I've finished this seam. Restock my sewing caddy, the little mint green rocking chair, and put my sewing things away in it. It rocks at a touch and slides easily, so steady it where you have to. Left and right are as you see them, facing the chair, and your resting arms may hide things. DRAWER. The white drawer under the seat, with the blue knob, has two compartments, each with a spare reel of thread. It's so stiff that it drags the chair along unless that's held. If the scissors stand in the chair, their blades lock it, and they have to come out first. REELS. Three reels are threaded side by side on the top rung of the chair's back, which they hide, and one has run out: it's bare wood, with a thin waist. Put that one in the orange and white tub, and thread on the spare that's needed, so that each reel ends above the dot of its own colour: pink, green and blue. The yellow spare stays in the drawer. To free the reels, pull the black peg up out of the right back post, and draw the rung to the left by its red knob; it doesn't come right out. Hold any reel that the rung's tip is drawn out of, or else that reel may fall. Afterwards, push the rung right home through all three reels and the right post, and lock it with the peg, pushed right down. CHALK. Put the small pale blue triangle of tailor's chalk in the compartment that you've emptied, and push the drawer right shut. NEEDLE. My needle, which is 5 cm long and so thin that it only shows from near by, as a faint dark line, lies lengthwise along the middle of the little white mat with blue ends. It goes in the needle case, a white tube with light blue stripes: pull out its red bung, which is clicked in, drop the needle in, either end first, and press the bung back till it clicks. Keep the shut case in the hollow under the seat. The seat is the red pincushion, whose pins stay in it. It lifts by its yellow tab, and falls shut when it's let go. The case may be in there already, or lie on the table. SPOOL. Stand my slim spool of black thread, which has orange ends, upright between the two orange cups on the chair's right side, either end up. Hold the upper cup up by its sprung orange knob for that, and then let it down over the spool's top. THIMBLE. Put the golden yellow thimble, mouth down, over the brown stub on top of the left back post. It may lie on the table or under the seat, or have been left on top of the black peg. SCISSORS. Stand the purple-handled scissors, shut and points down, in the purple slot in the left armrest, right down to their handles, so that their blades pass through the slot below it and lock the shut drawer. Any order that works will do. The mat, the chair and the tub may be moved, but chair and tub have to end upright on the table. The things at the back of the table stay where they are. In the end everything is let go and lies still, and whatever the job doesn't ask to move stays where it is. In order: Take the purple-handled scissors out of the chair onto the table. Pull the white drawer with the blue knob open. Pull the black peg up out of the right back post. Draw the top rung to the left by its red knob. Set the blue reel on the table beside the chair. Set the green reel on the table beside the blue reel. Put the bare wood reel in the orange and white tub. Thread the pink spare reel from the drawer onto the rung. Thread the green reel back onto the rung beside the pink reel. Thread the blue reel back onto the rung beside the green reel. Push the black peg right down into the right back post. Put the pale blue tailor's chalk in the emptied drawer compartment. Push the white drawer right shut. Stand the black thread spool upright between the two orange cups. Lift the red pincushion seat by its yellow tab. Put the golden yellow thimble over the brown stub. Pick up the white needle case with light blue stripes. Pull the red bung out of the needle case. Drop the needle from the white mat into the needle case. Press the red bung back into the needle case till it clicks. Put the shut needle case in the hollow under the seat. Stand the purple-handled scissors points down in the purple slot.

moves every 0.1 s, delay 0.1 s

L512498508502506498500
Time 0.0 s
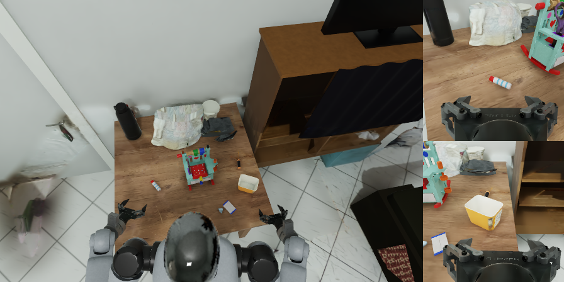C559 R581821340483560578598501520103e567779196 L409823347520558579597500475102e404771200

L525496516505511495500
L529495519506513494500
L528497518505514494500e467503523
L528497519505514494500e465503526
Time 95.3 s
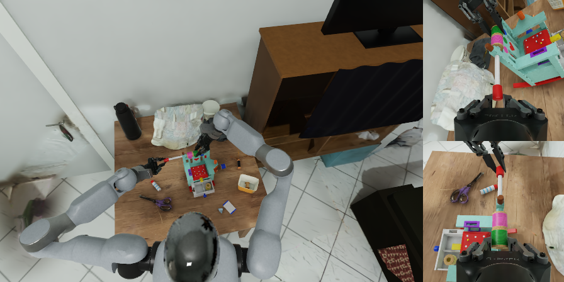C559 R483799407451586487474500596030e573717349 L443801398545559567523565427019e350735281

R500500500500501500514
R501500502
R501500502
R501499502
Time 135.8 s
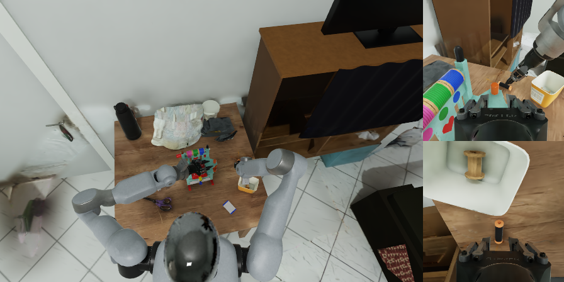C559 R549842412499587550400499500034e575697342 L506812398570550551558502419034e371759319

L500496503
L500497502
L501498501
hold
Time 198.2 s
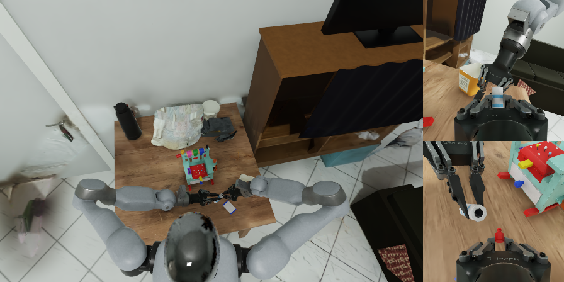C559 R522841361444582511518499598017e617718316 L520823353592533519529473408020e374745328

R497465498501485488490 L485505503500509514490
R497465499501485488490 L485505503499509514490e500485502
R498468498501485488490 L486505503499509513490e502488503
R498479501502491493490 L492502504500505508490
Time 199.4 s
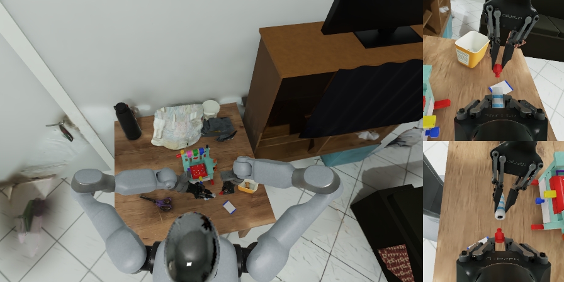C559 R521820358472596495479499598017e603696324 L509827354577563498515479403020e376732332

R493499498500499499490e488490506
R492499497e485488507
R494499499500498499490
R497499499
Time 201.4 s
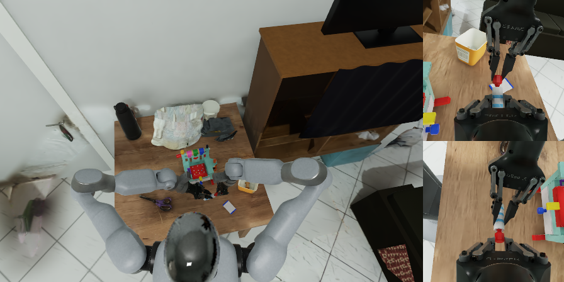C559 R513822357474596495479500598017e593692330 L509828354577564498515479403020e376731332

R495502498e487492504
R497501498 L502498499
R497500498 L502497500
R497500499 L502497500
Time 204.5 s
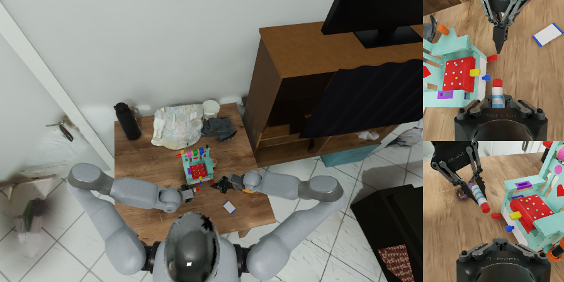C559 R503826370429568520519492598000e614717320 L481826362530583548527541413020e379717334

R487509511501511515500 L498500501
R487509510501511516500e504537498
R487510510501511516500e502539498 Le513482505
R487509510501510515500 Le517476506
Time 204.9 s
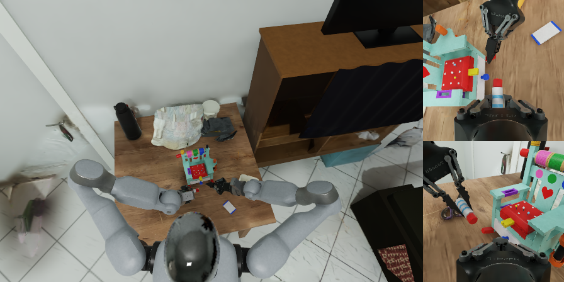C559 R497829374420549533536496593000e615730320 L481826361529582548526542413020e383712336

R486508510501507511500 L498499502
R486507511501505507500 L499501500
R486504512501503503500 Le519477505
R486502511 Le524470506
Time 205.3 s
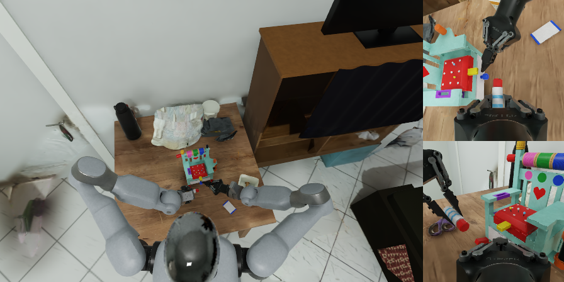C559 R493831378417538542545500589000e614740322 L480827361529583548526542413020e385708337

R491495507 L497499502
R496491503e503501496 L498501500
R499480502e509495491 Le520477503
R498470501 Le524473503
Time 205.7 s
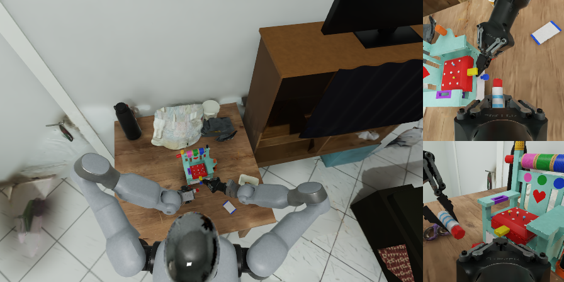C559 R489830381418538543546500589000e612741323 L481827361529582548526542413020e390702338

R497466505 L498499502
R496466508
R496470510499492498500
R496473511498485496500e498483504 Le517483501
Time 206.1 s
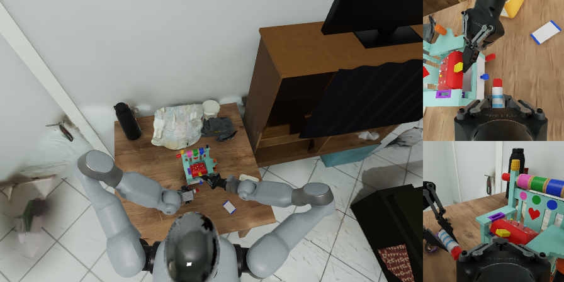C559 R489820382418538543546501589000e615736321 L480826361529582548525542413020e394697339

R499475522500484494500e492485510 Le517483502
R499478525500484494500
R498481524501485494500
R499485523501488494500
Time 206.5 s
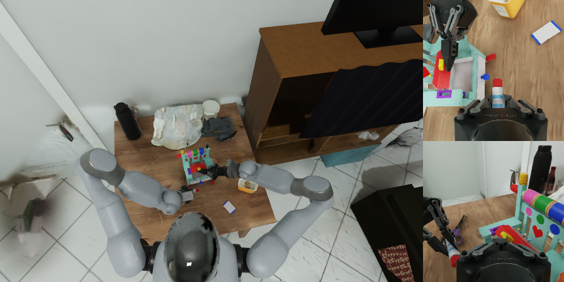C559 R486811387413546517521502598000e611729326 L480826362529582549526542413020e398694339

R500490519501490495500
R500493514501495497500 Le510491501
R500495511501496498500 Le509492501
R500496508500494498500
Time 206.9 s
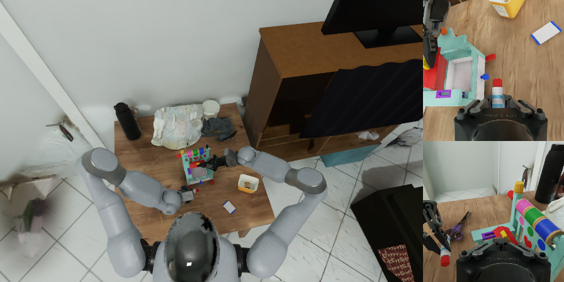C559 R486807392414551507509501600000e605725332 L480826361529582549526542413020e400692339

R499495511501495498500
R499495511502496498500e492501507
R499496508501495498500
R499497507500496498500
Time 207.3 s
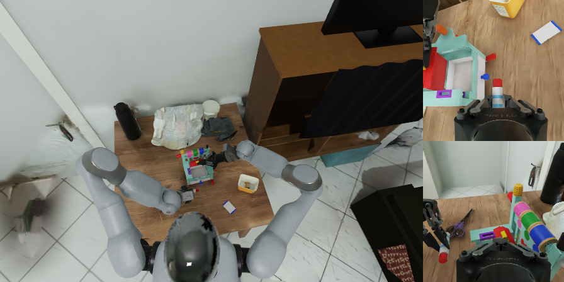C559 R485806395415553500501501600000e601725335 L480826362529582549526542413020e400692339

R500498507500496498500
R500498506501497499500
R500497506
R501499502
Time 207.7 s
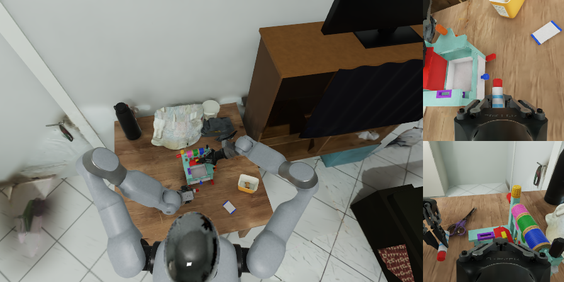C559 R485805396416555496496501600000e598725337 L480826362529582549526542413020e401691339

hold
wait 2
L508498512
L515497523
L520494533
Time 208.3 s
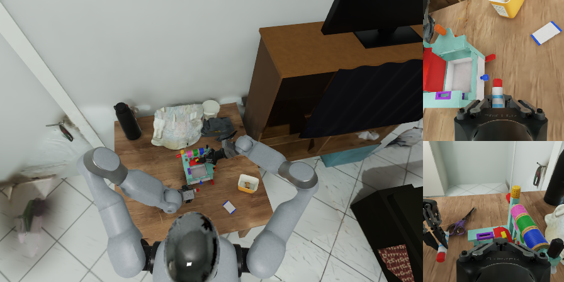C559 R485805397416555497496500600000e598725337 L482826364529583548526541413020e402691340

L520495532
L519495532
L518495532
L511499533
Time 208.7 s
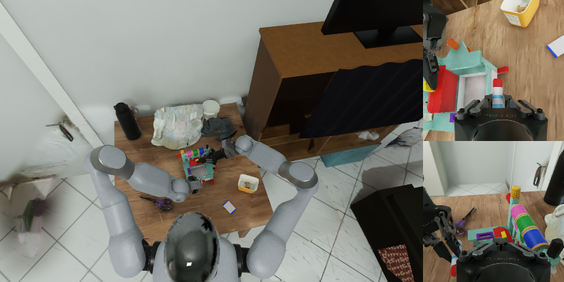C559 R485805397416555497496500600000e598725337 L490825375529583548525542413020e407690342

L504503534500499500490
L500503522
L497505518
L496508515e506502503
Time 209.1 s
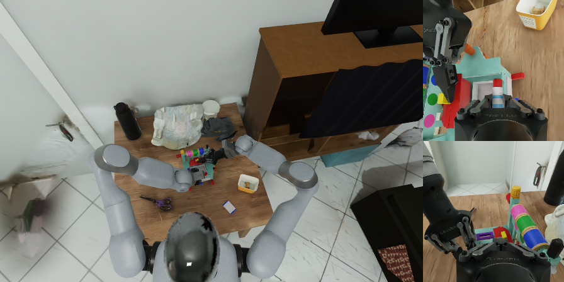C559 R485805397416555497496500600000e598725337 L491825385529583548526542413020e410691343

L494508518e506501503
L496508513
L497510508
L499510503
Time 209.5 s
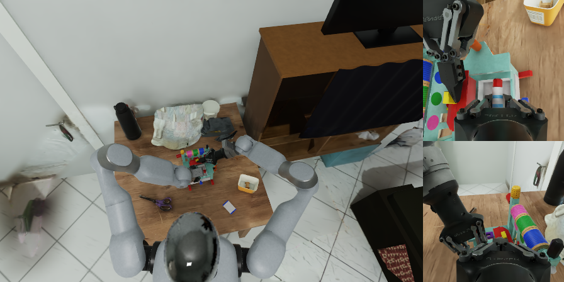C559 R485805397416555497496500600000e598725337 L490828391529583548526542413020e411692344

L499508503
L500507503
L499507502
L499506502
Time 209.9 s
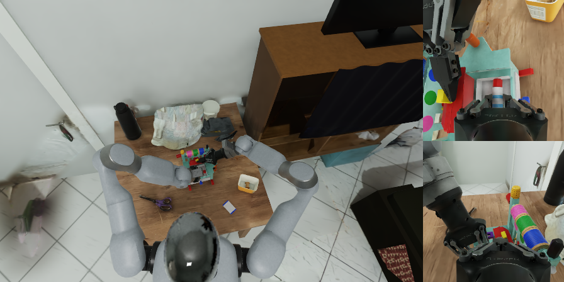C559 R485805397416555497496500600000e598725337 L490831392529583548526541413020e412694345

L499506502
L500504502501500500514
L500502502501500500509
L500501501500500500507
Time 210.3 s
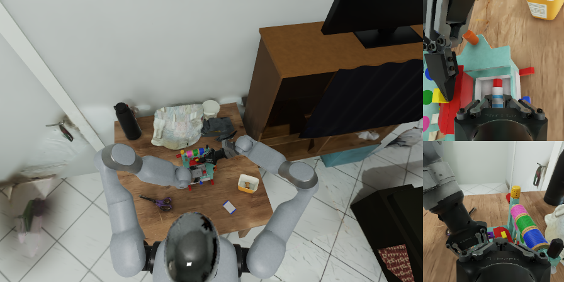C559 R485805397416555497496500600000e598725337 L489833392529583548526542413024e413696346

hold
hold
hold
hold
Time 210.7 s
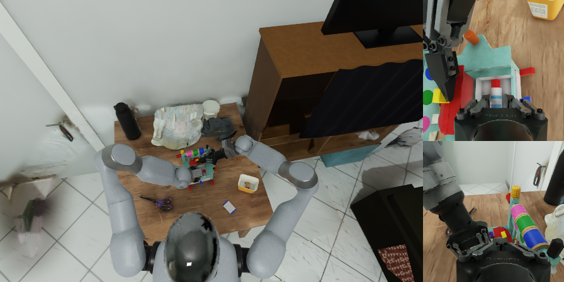C559 R485805397416555497496500600000e598725337 L489834393529583548527542413027e413696346

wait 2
L501487494
L503473488
L505476490
L507487481
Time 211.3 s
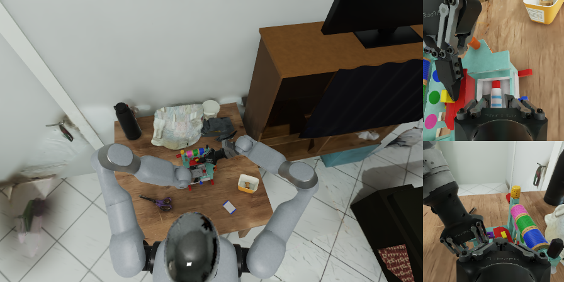C559 R485805397416555497496500600000e598725337 L490828390528583548526542413027e411692344

L507492471
L505494466499501500500
L498497468498502502500
L486501472497504504500
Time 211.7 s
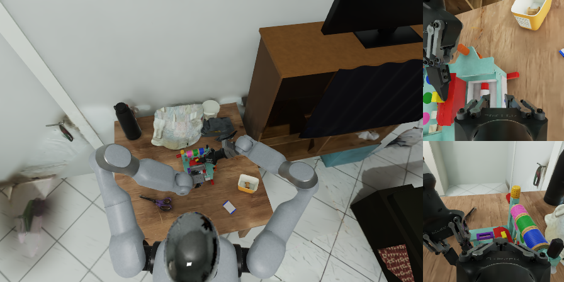C559 R485805397416555497496500600000e598725337 L491825380528583548526542413027e411689342

L479504477496506505500
L471508479495506506500
L471507480496506506500
R501501496500503501500 L470507479496506506500e501484490
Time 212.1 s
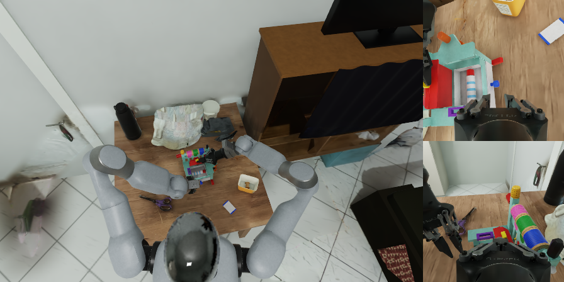C559 R485805397416555497496500600000e598725337 L484827372526587542517539409027e408686340

R502503493500507502500 L471508478495506506500e504483490
R502505488499507503500 L470508480496506507500
R500505486499507503500 L471508481496506507500
R500507485499508504500 L470508482495506506500
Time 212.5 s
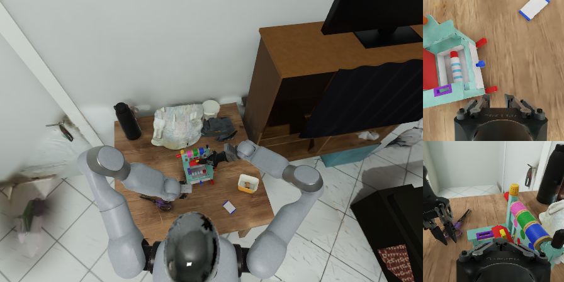C559 R486806396415552505505499600000e603726333 L471830363521592534504534406027e408680336

R500508482499509504500 L469508485496505506500
R501510481499511505500 L468508487495505506528e503490494
R500511480499512506500e520518478 L469508487494506506528e504490494
R500514479500513506500e519522478 L467507493495506506520
